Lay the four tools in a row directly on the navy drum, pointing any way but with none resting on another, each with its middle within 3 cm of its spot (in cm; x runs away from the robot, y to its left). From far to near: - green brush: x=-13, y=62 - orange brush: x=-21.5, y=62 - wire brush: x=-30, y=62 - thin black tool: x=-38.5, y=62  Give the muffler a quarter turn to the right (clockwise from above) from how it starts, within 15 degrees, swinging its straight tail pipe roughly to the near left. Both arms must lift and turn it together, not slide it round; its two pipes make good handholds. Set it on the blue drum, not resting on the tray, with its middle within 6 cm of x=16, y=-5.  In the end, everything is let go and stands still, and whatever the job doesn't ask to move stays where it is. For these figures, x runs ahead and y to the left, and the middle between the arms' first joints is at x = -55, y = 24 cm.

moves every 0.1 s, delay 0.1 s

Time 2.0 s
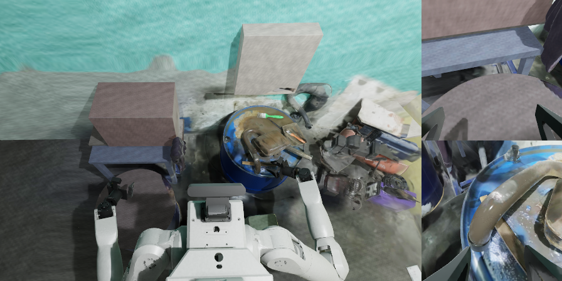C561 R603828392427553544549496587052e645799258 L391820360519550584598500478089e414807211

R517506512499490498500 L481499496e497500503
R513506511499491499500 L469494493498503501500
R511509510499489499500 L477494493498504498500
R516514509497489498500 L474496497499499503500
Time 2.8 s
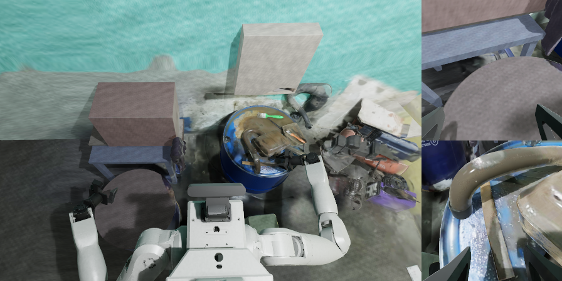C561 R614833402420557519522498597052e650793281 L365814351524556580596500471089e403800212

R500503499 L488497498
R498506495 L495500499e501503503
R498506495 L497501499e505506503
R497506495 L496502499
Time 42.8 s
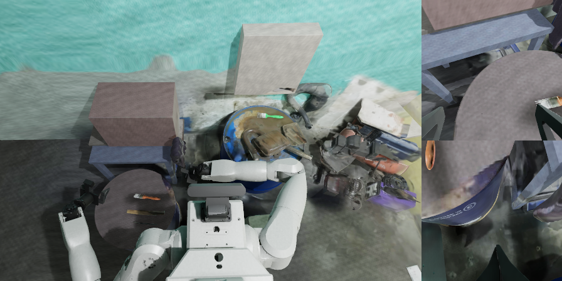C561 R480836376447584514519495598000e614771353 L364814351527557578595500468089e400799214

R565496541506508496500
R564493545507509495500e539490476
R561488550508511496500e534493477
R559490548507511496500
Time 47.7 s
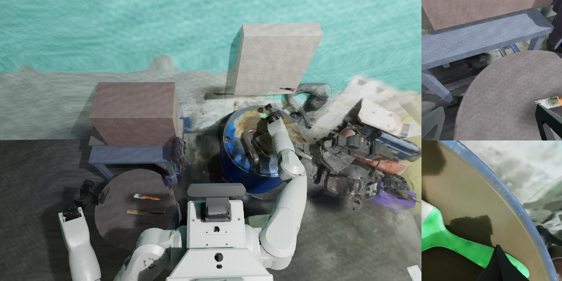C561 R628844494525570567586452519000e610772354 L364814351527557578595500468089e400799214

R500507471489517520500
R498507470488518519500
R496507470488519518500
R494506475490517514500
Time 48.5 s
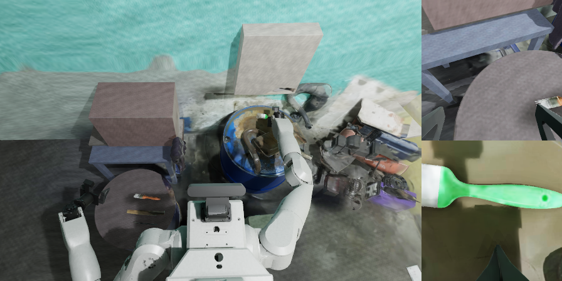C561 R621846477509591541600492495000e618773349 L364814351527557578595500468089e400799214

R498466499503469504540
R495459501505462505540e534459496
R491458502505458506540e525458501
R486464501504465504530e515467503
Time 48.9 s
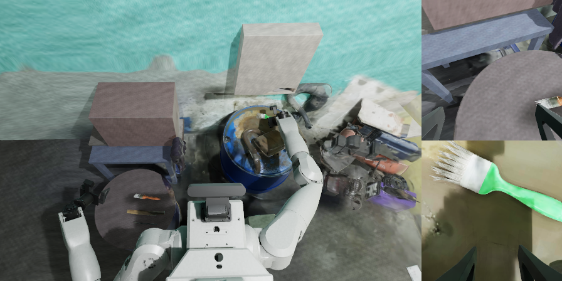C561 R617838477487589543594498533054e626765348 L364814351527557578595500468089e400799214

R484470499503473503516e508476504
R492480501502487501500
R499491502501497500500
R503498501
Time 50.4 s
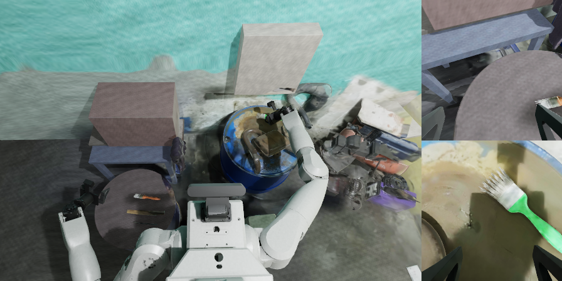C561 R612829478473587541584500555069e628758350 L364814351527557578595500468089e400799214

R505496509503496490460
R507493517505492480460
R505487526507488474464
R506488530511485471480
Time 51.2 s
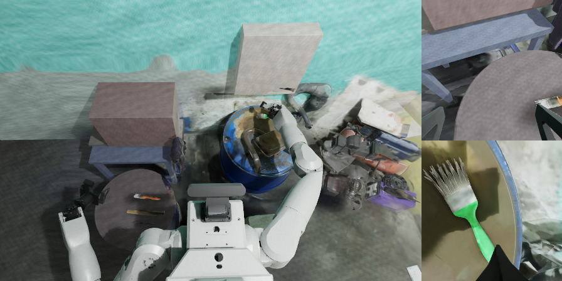C561 R621830492513577562540438568000e622757354 L364814351527557578595500468089e400799214

R526549506510488481500
R519543504504494489500
R502529505500498497500
R495514509
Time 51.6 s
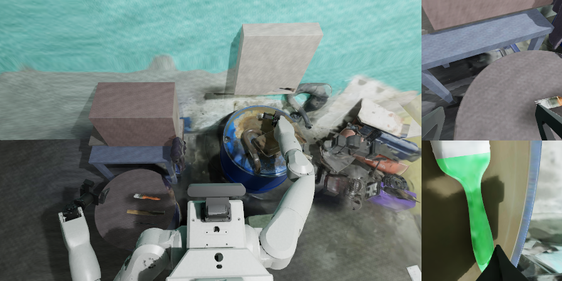C561 R632845493521568571521426564000e615767354 L364814351527557578595500468089e400799214

R493511508
R495507499494501503500
R495506489488503505500
R495504479482507509500
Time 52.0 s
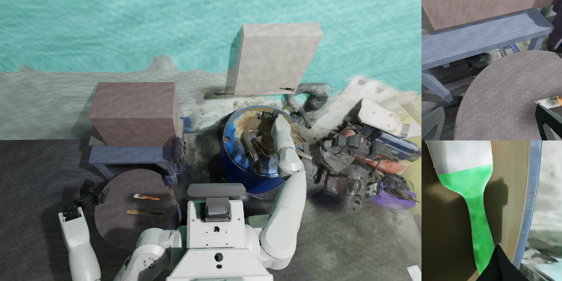C561 R629845495518573566525432569000e607768357 L364814351527557578595500468089e400799214

R496504475480510511500e496496504
R495504474482513512500e497498502
R495507475486516511500
R493506477488518511500
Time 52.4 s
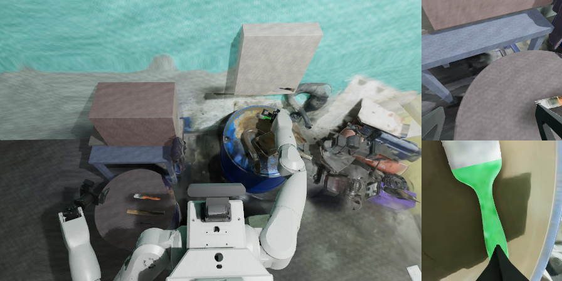C561 R627846486515589543547455576000e607766359 L364814351527557578595500468089e400799214

R491504478489519511500
R491500486493517509500
R493500489495515507500
R495494494498509505500
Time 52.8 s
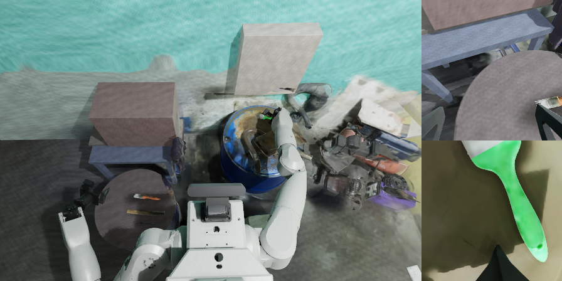C561 R625847479512595529569471567000e607766359 L364814351527557578595500468089e400799214

R496489497500503504500
R494477499503503511540
R496466499506506518540
R495464497508508523540
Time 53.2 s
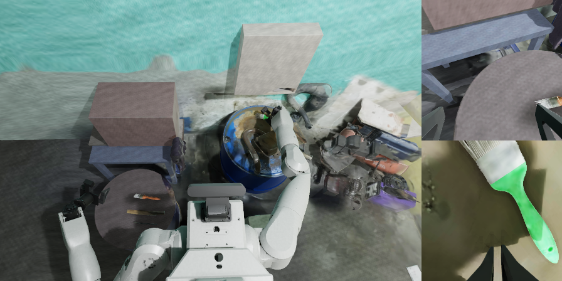C561 R616840478497595531575482563028e614765356 L364814351527557578595500468089e400799214

R493469495508508524540
R492485493505505515529
R492499492501502506516
R491504495
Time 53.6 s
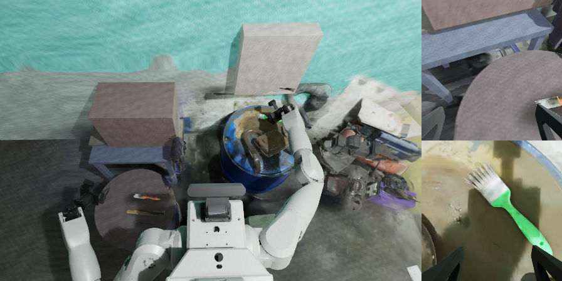C561 R615829478478589539583496555069e625764349 L364814351527557578595500468089e400799214

R493500499
hold
R502500500
R502500500
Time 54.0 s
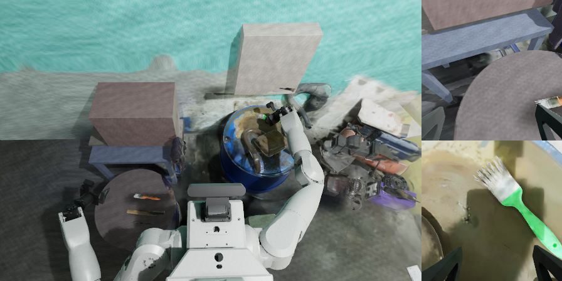C561 R613830477477589539583497556069e626765348 L364814351527557578595500468089e400799214

hold
hold
R500498507501498495460
R499498514503496491460
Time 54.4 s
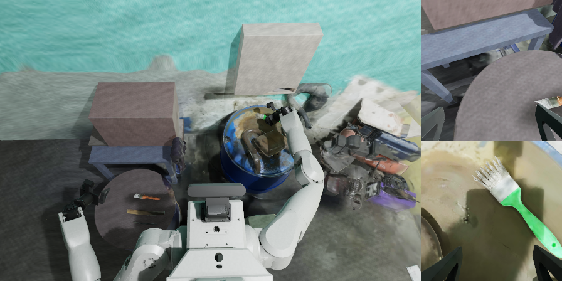C561 R613831477478590539583496556057e624765349 L364814351527557578595500468089e400799214

R496499524506491481460
R492496533509487474463
R498501529511483471479
R504506522513481473500
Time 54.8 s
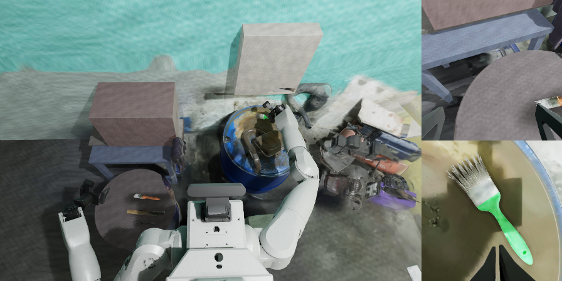C561 R614831487502588548566463565000e620764353 L364814351527557578595500468089e400799214

R522518509513480473500
R539528499513481473500
R540536496509485479500
R533538498505490486500
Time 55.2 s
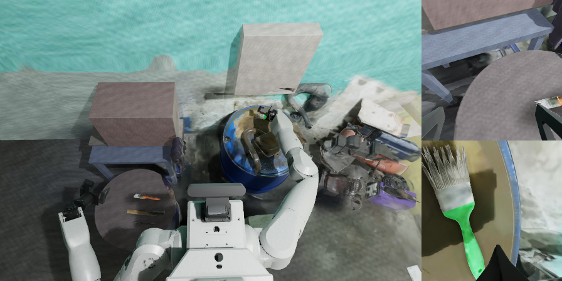C561 R623838491515573567529432567000e619766352 L364814351527557578595500468089e400799214

R517526504502495493500
R499518508501497498500
R491512509
R492512508
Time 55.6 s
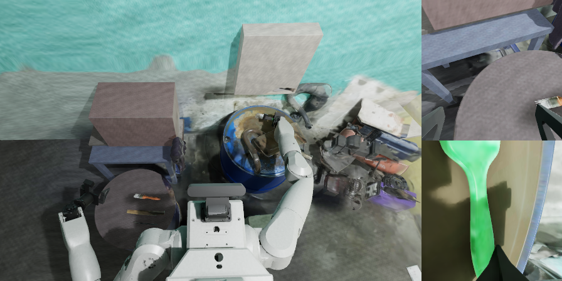C561 R630846493517570570521428566000e614771353 L364814351527557578595500468089e400799214

R496508505
R497504501
R498501500
R500501499
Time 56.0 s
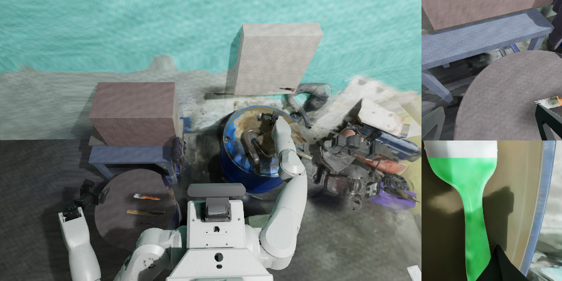C561 R628847495517569570521428566000e609772355 L364814351527557578595500468089e400799214

hold
hold
R498501493493500503500
R497501486487500507500
R497502480483504511500
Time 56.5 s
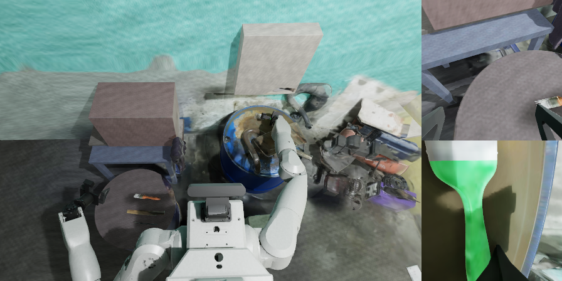C561 R627847493514576564525435572000e609770355 L364814351527557578595500468089e400799214

R497500480485507512500
R494501480486510513500
R493501480487512513500
R493502481488514512500
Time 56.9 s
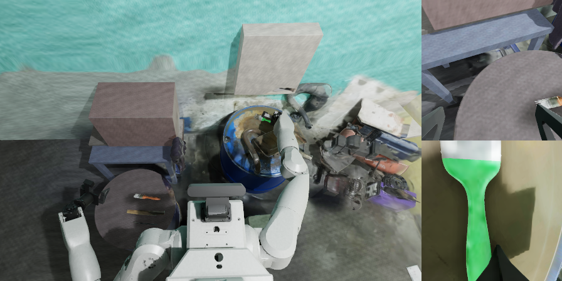C561 R625848485506589546544457579000e610768356 L364814351527557578595500468089e400799214

R493502482489516511500
R492502484490515509500
R492502486491514508500
R494496493496508505500
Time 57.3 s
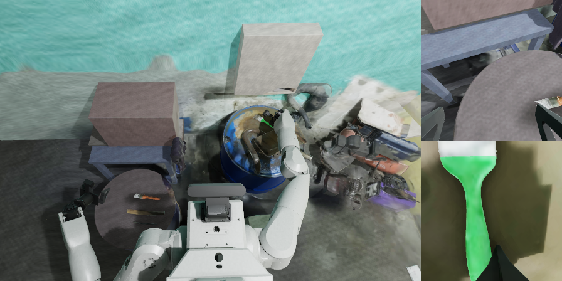C561 R623848478502595532565475572000e611767356 L364814351527557578595500468089e400799214

R494489498499503503500
R492475501504503510540
R491465501507506517540
R491463500509508521540
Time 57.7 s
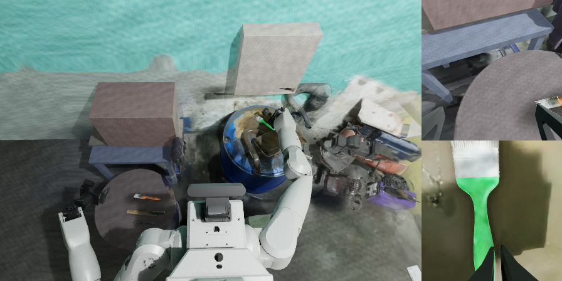C561 R615840478488593535571484568027e616766354 L364814351527557578595500468089e400799214

R490469499508509521540
R488485496504506514528
R488497494501502506515e507511490
R489502497e500509495
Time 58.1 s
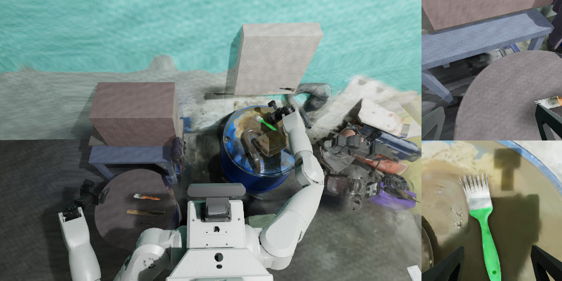C561 R613829479474586544580494559067e626766348 L364814351527557578595500468089e400799214

R492504498
R497505498
R499502499
hold
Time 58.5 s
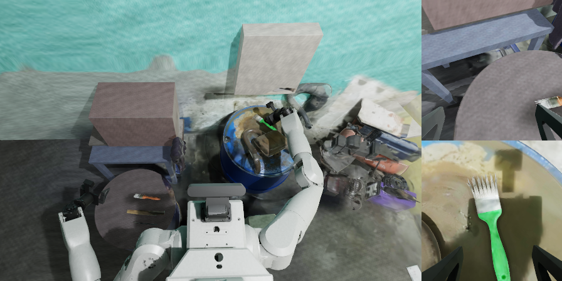C561 R611829479472585544580495560068e625769347 L364814351527557578595500468089e400799214

R499507501500501500500
R500514502500503500500
R498528504500504500500
R494541504499503500500
R492539504
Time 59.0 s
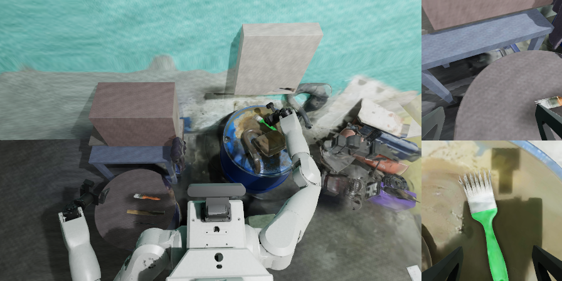C561 R613837480475585546583494556068e621771349 L364814351527557578595500468089e400799214

R491531504
R494521504
R495515504
R497508501500500500460
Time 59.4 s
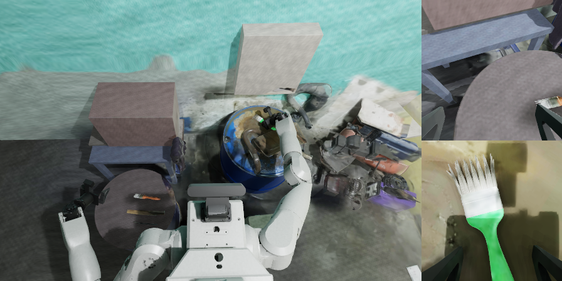C561 R610847481475586545583496555068e614774352 L364814351527557578595500468089e400799214

R500500500500500500460
R500500500500500500460
R498497501500500500464
R498500500500500500469
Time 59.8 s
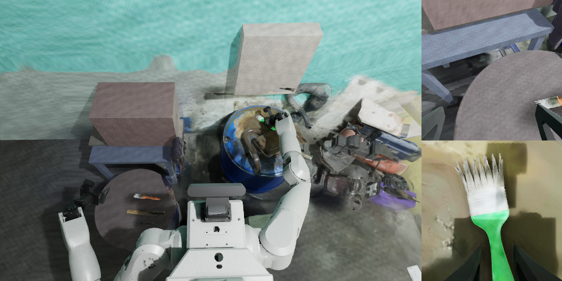C561 R610846482474585545583495555031e613773352 L364814351527557578595500468089e400799214

R500500500500500500469
R500500500500500500469
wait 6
R500492502
R500485504
R500474509
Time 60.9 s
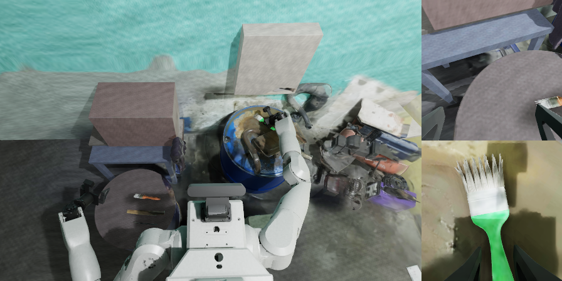C561 R609846482475586545583496555031e613772353 L364814351527557578595500468089e400799214

R501466513
R501462513
R499466510
R501482503
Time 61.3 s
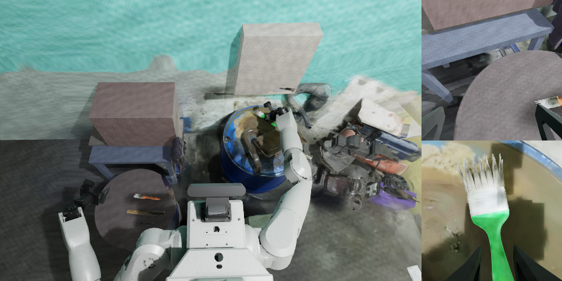C561 R609834486475586545583495555031e614769354 L364814351527557578595500468089e400799214

R502493501
R502499499
R501501499
R501502499
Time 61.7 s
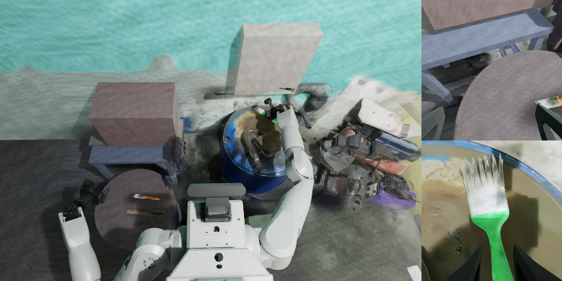C561 R609831486475585546583495555031e616767353 L364814351527557578595500468089e400799214

R501501499
hold
R492497494500498500490
R485493488500496500490
R471487477501492501490
R464483469502490502490
R455482459502489502490
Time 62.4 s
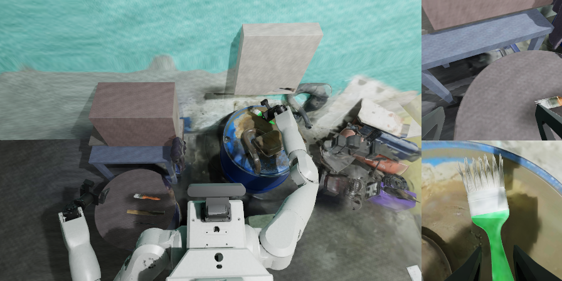C561 R598826479469584544577495563031e624769347 L364814351527557578595500468089e400799214

R453485454501490501490
R451489450501490502490
R450491449501491502490
R452495448501493501490
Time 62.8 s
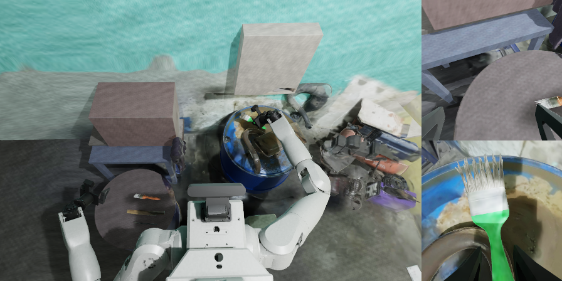C561 R578820461462583542569495573031e635772336 L364814351527557578595500468089e400799214

R452497446501493501490
R452500445500494502490
R452503444500495502490
R454505444500496501490
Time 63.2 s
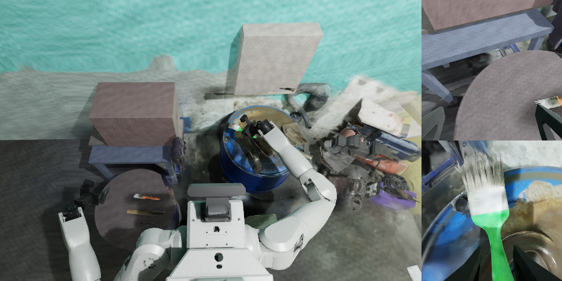C561 R560818441457581540563495577031e641776327 L364814351527557578595500468089e400799214

R453508441499496501490e507509481
R453509441499496501490e506509483
R455507442500496501490
R455503445500497501490
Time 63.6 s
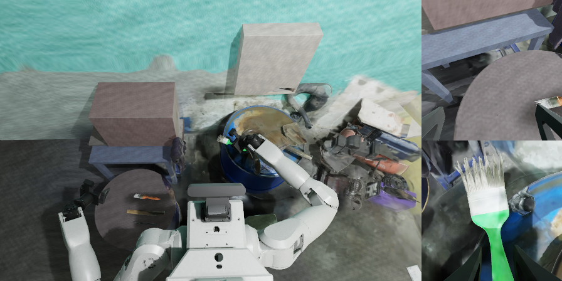C561 R543820419455581539560495580031e643780321 L364814351527557578595500468089e400799214

R453509442499497501490
R452509440498495500490
R452503446500495500490e497499507
R450500451500495500490
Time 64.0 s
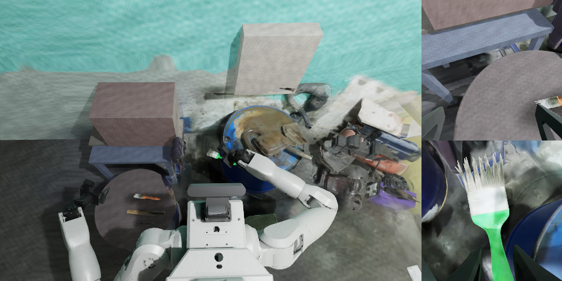C561 R526826395455582535557497582031e641783319 L364814351527557578595500468089e400799214

R446497453500495501490
R441500455500494500490e475506527
R438501459500493500490e468505534
R433501469500492499490
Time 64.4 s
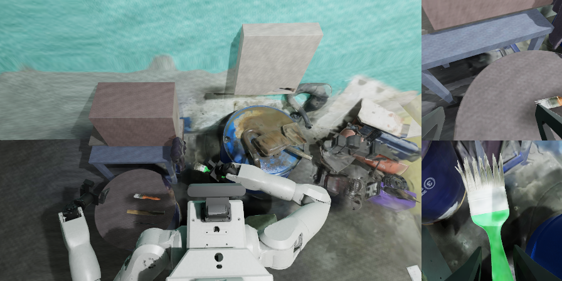C561 R507830375455584529551497586031e633786326 L364814351527557578595500468089e400799214

R428501477500493500490
R424506484500493499490e438513542
R420513486500493499490e430511543
R415516490500493498490e423509542
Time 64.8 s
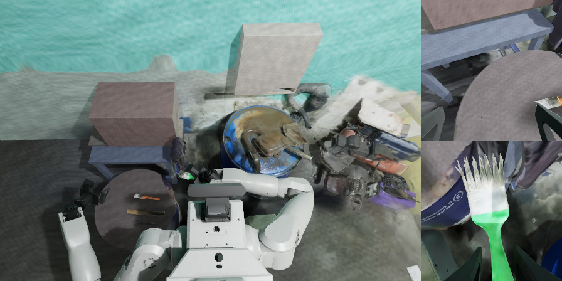C561 R484832368453585526544497590031e616790338 L364814351527557578595500468089e400799214

R409515495501494498490e415507540
R403518499501494498490e408504538
R397521501501493498490e401499537
R392524503501493498490e394494534
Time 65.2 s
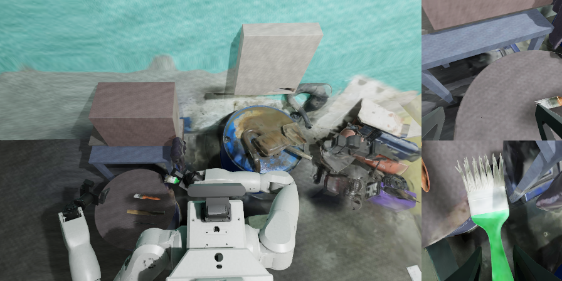C561 R463837367453585524540496592031e596792347 L364814351527557578595500468089e400799214

R387528504500492498490e388489531
R383532505501492498490e383486526
R380536508501492498490e377484518
R393540507501493498490e388488510
